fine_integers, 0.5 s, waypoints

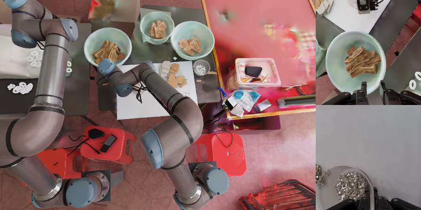R 557 96 51, 3 -26 -97, -12 96 -26, 8. L 751 356 311, 20 -25 -95, -55 77 -32, 25. Camera 108 -6 1108, 29 -6 -95, -8 -100 4
55719,9552,5129,-1969,30934,-4089,789,75051,35633,31074,-9224,28416,-4545,2487

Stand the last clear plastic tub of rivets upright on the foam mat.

55656,9913,6496,-1977,30959,-4084,3233,75049,35637,31075,-9213,28417,-4565,2486
